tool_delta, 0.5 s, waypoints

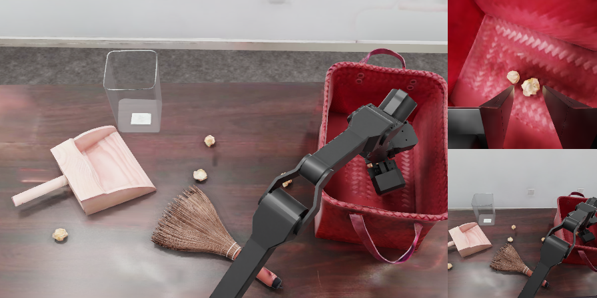R 342 1029 707, 30 90 32, 28 24 -93, 38. Camera 1074, 0 81 58, 100 0 0

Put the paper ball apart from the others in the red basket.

R487447361503516489513
